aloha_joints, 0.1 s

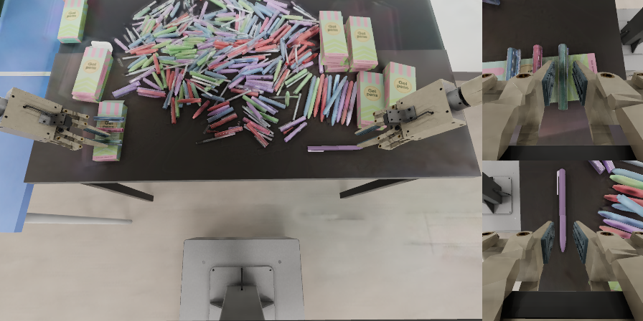R joints 27 51 138 84 -58 35 -67, 510 -297 73, 0 37 -93, 100 0 0, 23. L joints 11 66 -61 -81 -72 102 57, 521 357 46, -2 -53 -85, -100 3 0, 20. Base. Head 0 74. Camera 305 1 592, 28 0 -96, -1 -100 0
[0.185, 1.155, -1.068, -1.419, -1.261, 1.781, 0.987, 0.27, 0.473, 0.894, 2.417, 1.461, -1.015, 0.616, -1.171, 0.30, 0.000, 0.000, 0.000, 0.000, 1.300]

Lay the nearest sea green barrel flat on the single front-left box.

[0.170, 1.153, -1.072, -1.428, -1.271, 1.796, 0.971, 0.28, 0.473, 0.894, 2.417, 1.461, -1.015, 0.616, -1.171, 0.32, 0.000, 0.000, 0.000, 0.000, 1.297]
